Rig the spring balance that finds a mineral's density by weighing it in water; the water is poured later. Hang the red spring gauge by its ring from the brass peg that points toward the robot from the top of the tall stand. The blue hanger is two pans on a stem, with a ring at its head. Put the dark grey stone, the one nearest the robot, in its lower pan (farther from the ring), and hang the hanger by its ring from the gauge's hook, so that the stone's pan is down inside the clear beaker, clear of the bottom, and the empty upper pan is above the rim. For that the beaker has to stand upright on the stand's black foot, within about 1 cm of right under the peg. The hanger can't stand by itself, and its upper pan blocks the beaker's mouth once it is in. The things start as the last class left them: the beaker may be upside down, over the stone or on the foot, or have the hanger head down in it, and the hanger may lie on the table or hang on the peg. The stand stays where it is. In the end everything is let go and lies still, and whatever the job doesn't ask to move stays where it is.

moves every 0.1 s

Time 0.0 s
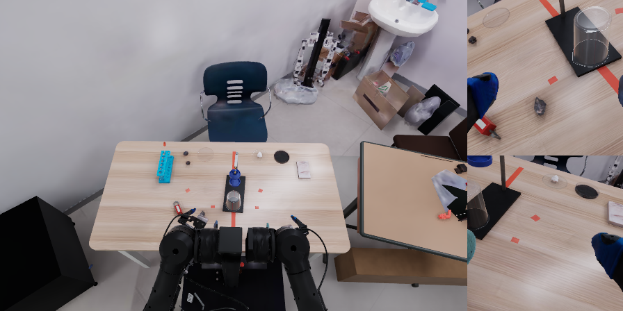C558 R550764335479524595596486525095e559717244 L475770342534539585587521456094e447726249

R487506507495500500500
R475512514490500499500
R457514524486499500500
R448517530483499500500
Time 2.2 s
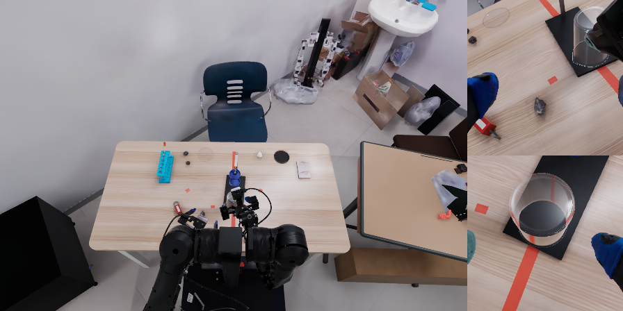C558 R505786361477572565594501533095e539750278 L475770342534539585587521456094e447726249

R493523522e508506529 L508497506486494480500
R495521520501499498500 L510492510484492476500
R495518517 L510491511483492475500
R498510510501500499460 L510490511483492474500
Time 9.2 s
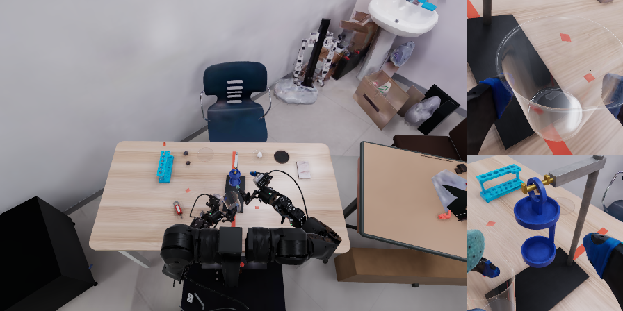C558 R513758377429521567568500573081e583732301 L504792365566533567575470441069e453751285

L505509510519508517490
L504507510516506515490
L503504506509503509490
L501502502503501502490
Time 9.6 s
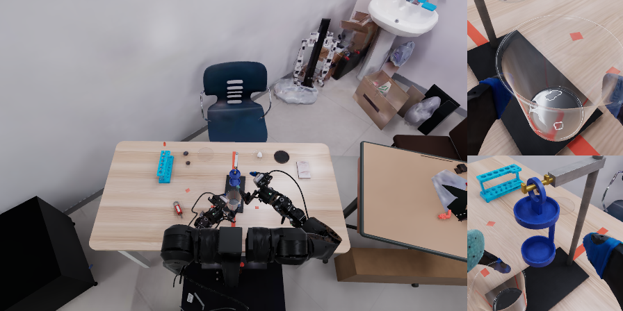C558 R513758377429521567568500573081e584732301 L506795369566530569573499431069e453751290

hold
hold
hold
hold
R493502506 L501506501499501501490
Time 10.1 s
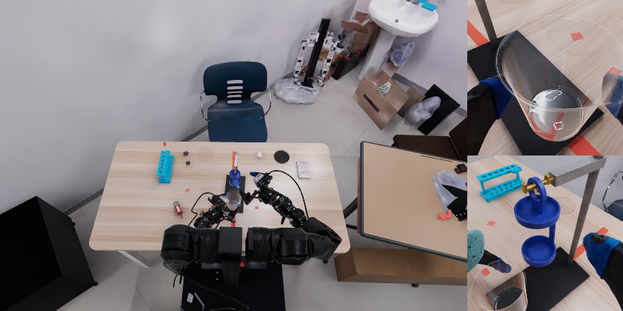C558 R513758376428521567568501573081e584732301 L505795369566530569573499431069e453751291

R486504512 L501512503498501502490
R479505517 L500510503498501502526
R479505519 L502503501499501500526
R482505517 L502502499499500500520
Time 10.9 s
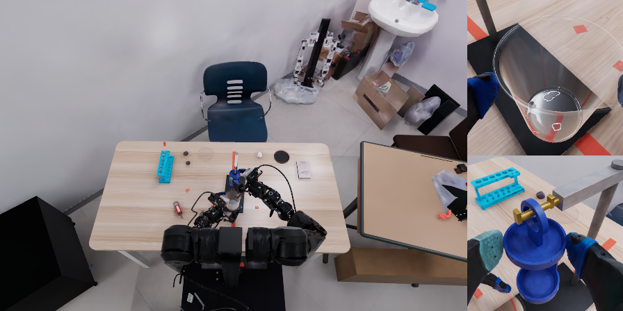C558 R504761385429521567568501573050e574738309 L505798370566532568572500430093e452751292

R499500501500500500487 L483487480
R499499501500500500487 L471483470499500500500
R499499501500500500487 L465481468497498501500
R499495499 L461489478488491502492
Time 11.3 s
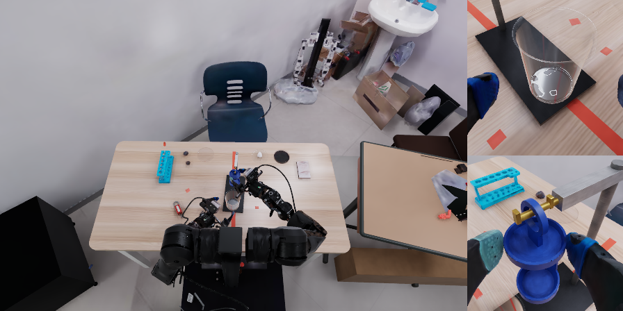C558 R504761385429521567568501573050e575738309 L495792360564536568574497432092e444747281

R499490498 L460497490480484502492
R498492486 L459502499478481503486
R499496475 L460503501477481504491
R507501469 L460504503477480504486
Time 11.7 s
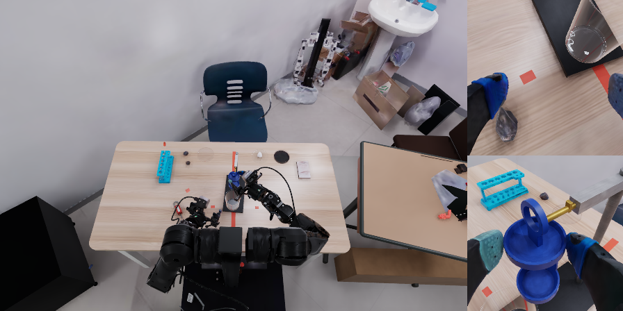C558 R503759379429521567568501573050e577737306 L479794359544562565589483457076e442745276

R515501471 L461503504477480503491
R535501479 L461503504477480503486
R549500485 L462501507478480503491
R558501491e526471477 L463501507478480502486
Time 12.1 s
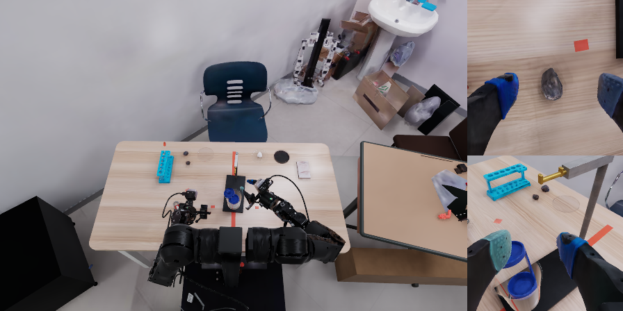C558 R516759371428520566568501574037e586730298 L463797359522584549597480490060e442746281

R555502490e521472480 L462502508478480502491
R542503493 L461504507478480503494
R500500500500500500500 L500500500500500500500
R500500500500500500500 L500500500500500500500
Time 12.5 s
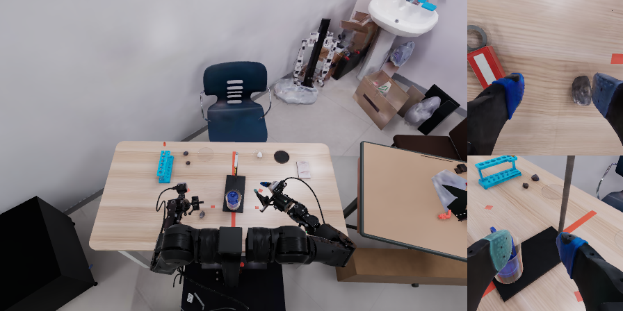C558 R527759369428520566568501573037e591724293 L455798361513592537598483508053e442748289

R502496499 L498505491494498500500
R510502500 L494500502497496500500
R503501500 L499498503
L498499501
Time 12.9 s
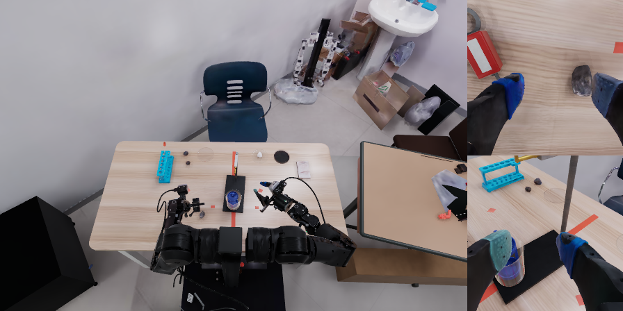C558 R528759369428520566568500574037e591723293 L454799360513593533598483510053e442748289

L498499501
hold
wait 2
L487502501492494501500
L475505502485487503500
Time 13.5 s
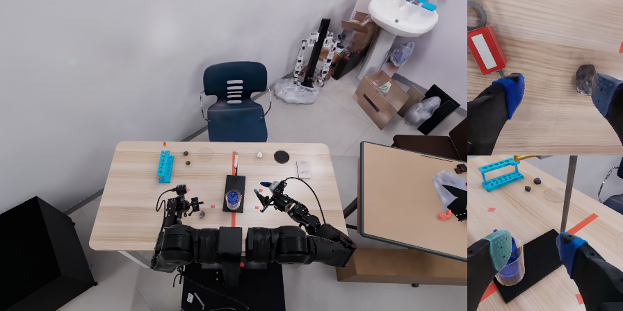C558 R528759369428520566568501573037e591723293 L452800360511596527597484517053e442748292

L462505506480481505500
L457506505477479505500
L466514505482484504500
L478523504488490503500e498491530
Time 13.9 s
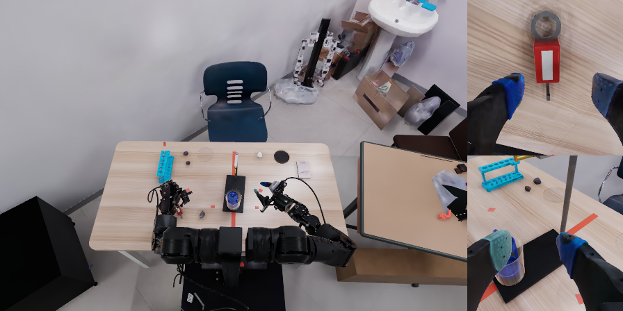C558 R528759369428520566568501573037e591723293 L438804362501600503590497543053e441745307

L490529500494496502500e501495518
L497528498497499501500
L499517498499500500460
L504506499499500499460
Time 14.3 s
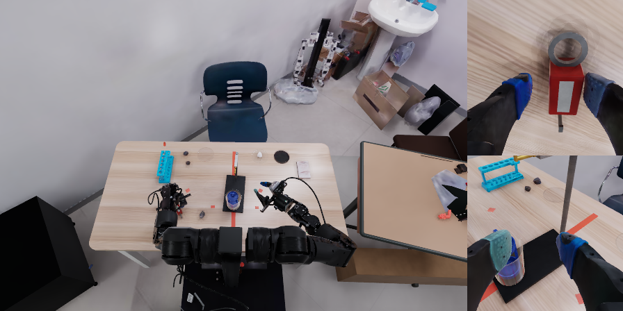C558 R528759369428520566568501573037e591723293 L435812362499600499589501546032e442744311

L501500501500500500472
L501500501500501500489
L501501500500501500489
L501500500500501500489
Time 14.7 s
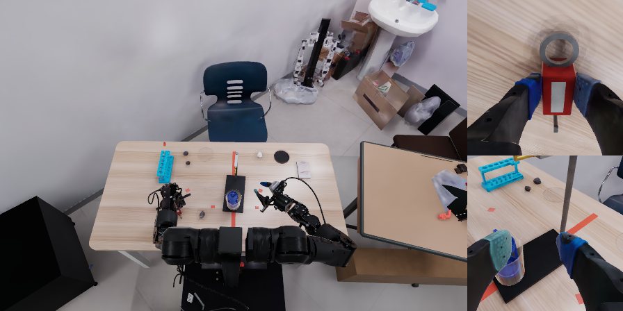C558 R528759369428520566568501573037e591723293 L435812362499600499589501546024e441744311

L502484500
L503468501501501500490
L515459506513505502490
L528459508523508504490
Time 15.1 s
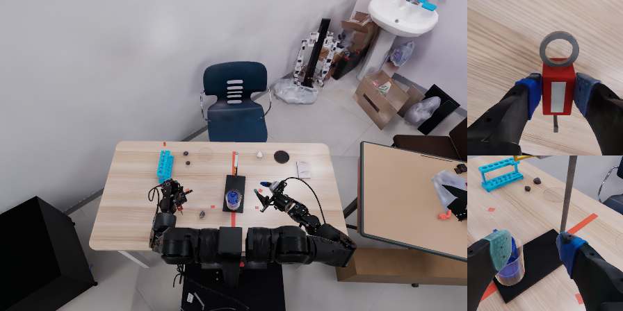C558 R528759369428520566568501573037e591723293 L438802364499600505590498543024e439744307

L543465507528511503490e500507459
L547470509530512503490e508508461
L549473507530513503490
L551474506530513503490
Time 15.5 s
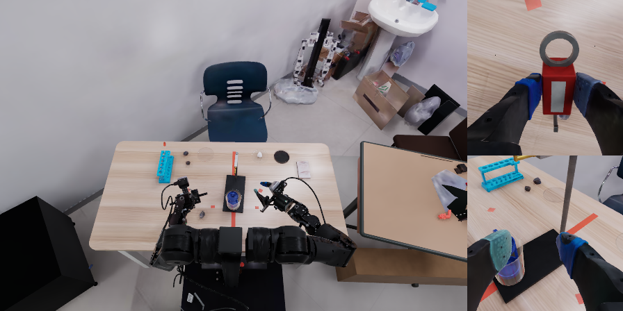C558 R528759369428520566568501573037e591723293 L457788369499586551596487524024e443748291

L549473506530513503490
L550473506530513502490e527504469
L550473506529512502490e528503473
L550474505529512502490
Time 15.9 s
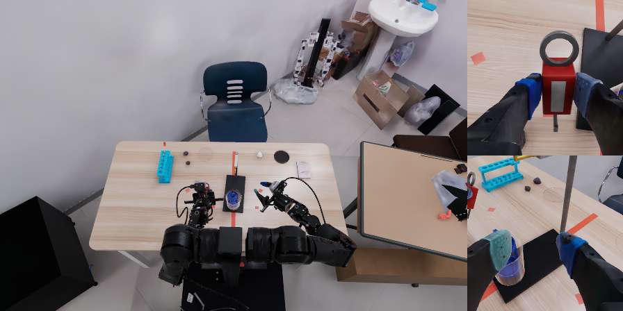C558 R528759369428520566568501573037e591723293 L476776373508556583599485500024e451750281

L549474506529512503490
L549476506528512503490
L549477506528512503490
L547477507528512503490
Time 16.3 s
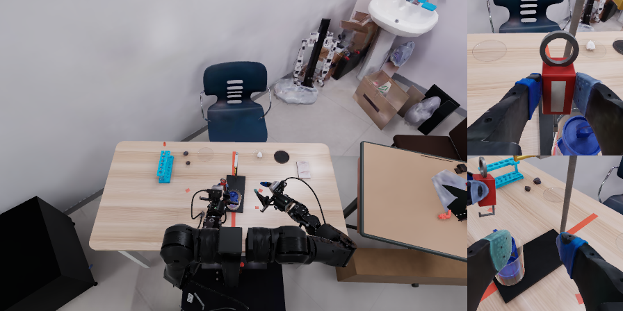C558 R528759369428520566568501573037e591723293 L495764375521518596598493480024e456750280

L536482506522509503490
L526487505515507502490
L513494503507503501490e498502510
L505497501503501500490e496501507
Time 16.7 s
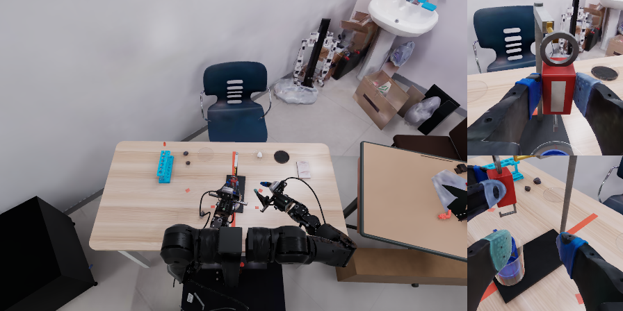C558 R528759369428520566568501573037e591723293 L505760377529501596596499471024e458751284

hold
hold
hold
hold
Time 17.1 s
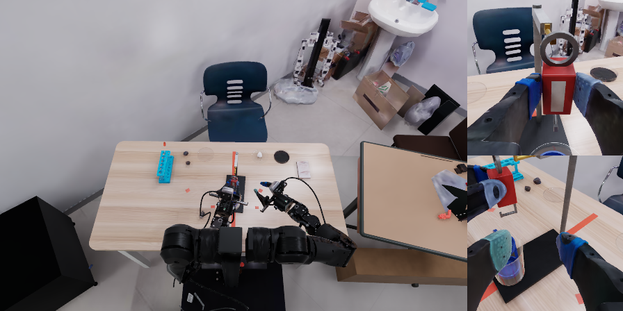C558 R528759369428520566568501573037e591723293 L505760377529500596596499471024e458751284

hold
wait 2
L500501508500500502490
L501501516499501504490
L501500521
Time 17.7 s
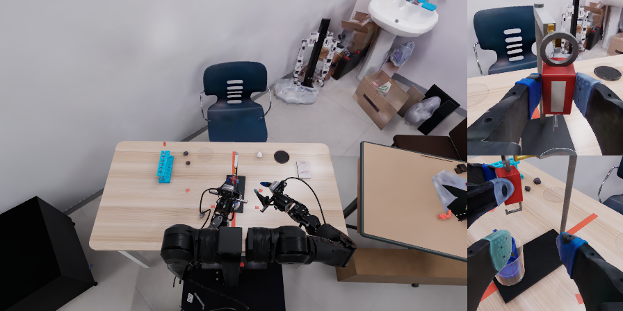C558 R528759369428520566568501573037e591723293 L505760380529502596596502471024e458752287

L502499522
L501505515
L501509508e499500512
L501507502500500499525e497500507
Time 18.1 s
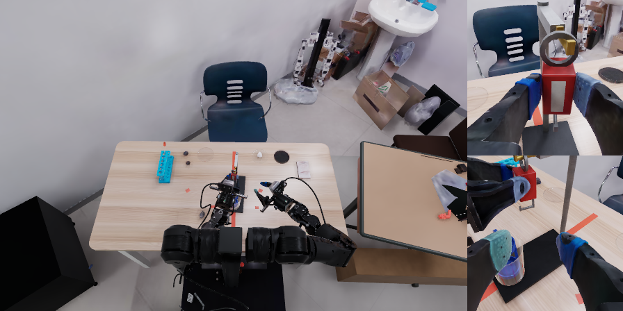C558 R528759369428520566568501573037e591723293 L505762385529502596596502471027e458752292

L502501500501500500525
L500501500500500500519
hold
hold
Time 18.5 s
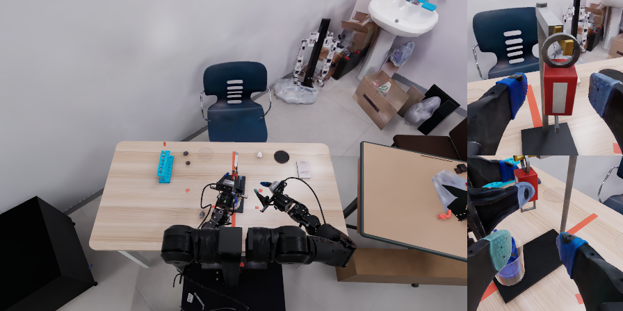C558 R528759369428520566568501573037e591723293 L505762386529501596596502471048e458752293

hold
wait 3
R491512496500495500519 L497501487
R482524493500490500519 L493500473
R472537490500485501536 L492506469495510505500
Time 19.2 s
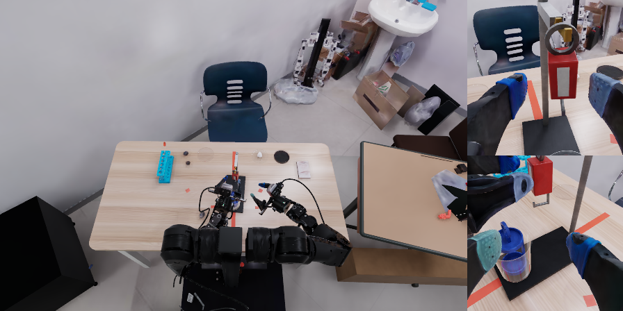C558 R524765367422520559561500579059e588727294 L504763380532503595595502468048e454751290

R468543489500482501526 L492510473491519508500
R474537492499486500515 L491510483490524511493
R482526496500491500500 L493510489489525511493
R491511499500495500500 L493508494490525511491
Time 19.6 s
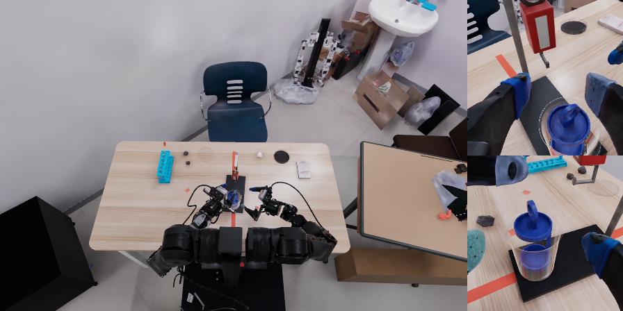C558 R516777364413519546547500588079e581735300 L502768372557521579580507441042e439747289

R495505500 L493506496491525511495
R498500501 L492508496491525512494
R498500500 L491510496491525512500
R497499499e503496506 L491511496490525512500
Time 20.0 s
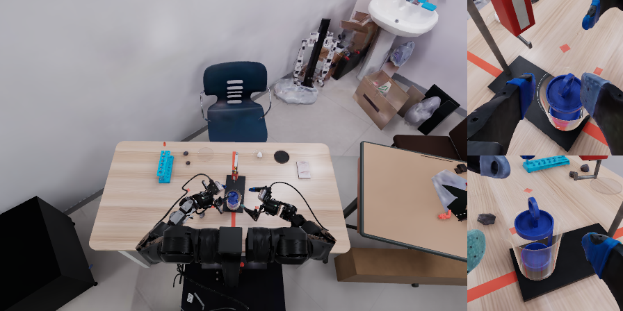C558 R515778364413520544546501589079e580736301 L499773369578543546548507412035e430740301

R497500499e503495507 L491513496490525512500
L492510498492521510500
R501499502 L492509499493517509500e489471540
L496505500496510506500
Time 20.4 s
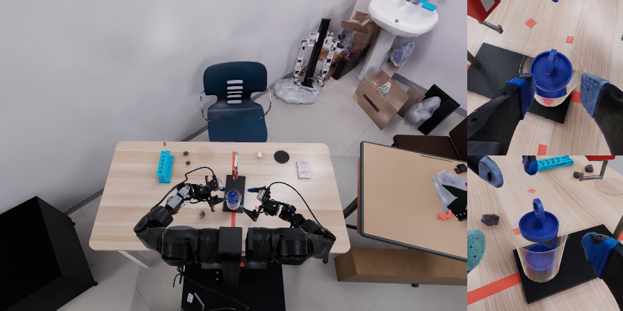C558 R514778363412520543544501590079e581735302 L497777366581557517521500402035e428734312

L495503503500504504500
hold
hold
hold
